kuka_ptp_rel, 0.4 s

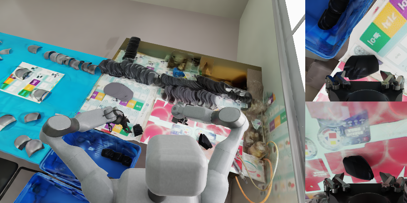R joints 45 62 -107 90 -10 -7 -53, 602 -195 123, 40 -19 -90, 44 90 0, 89. L joints -53 -44 116 -96 113 -20 -30, 486 192 128, 11 -34 -94, 96 29 1, 88. Camera -88 24 1332, 56 0 -83, 2 -100 1

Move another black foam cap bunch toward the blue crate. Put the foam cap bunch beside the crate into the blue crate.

R: PTP_REL {A1 0.37, A2 -0.73, A3 -1.22, A4 1.45, A5 -2.55, A6 -1.39, A7 1.25}
R: GRIP(89.4)
L: PTP_REL {A1 1.43, A2 -1.89, A3 -1.97, A4 2.06, A5 0.87, A6 0.07, A7 -2.16}
L: GRIP(89.4)
